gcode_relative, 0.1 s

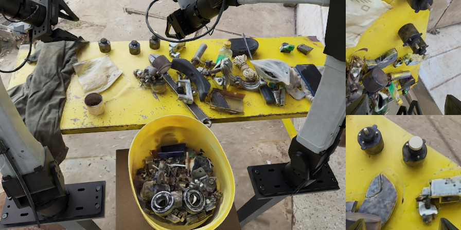R 422 -32 135, 49 40 -77, 61 -79 -2, 51. L 415 246 150, 33 -65 -68, 87 -6 48, 54. Camera -174 80 567, 56 -13 -82, -13 -99 6

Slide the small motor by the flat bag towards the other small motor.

T1 G91 G1 X1.3 Y0.7 Z-0.1 A0.1 B-0.1 C0.0 S51.8
T2 G91 G1 X5.3 Y-4.3 Z-3.9 A3.7 B1.1 C-0.9 S54.0
